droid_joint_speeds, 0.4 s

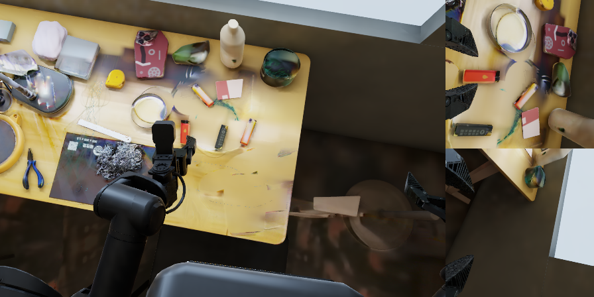R joints 15 -8 -41 -110 14 25 68, 375 -438 164, 74 32 -59, 40 -92 1, 95. L joints 23 1 -6 -124 18 55 27, 357 193 50, 61 10 -79, 17 -99 0, 46. Camera 179 31 928, 19 3 -98, 17 -98 0

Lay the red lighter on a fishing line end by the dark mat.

[0.00, 0.00, 0.00, 0.00, 0.00, 0.00, 0.00, 0.00, -0.09, 0.20, -0.14, 0.28, 0.25, -0.27, 0.17, 0.59]
